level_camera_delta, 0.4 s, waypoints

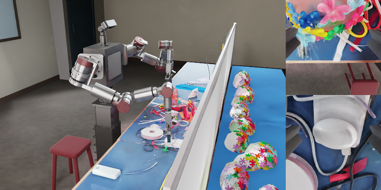R 166 846 1499, 6 100 -1, -9 0 -100, 82. L 226 708 2192, -1 100 -1, -35 -1 -94, 82. Camera 888, 0 34 94, 100 0 0

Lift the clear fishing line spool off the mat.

R500453500500500500501 L500500500500500500500
